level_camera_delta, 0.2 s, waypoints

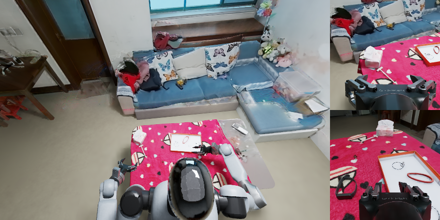R 224 1268 565, -78 56 27, 33 0 94, 41. L -280 1119 423, 22 57 79, 96 2 -28, 102. Camera 1356, -2 78 63, 100 2 0

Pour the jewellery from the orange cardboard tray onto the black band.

R492511507500490499499
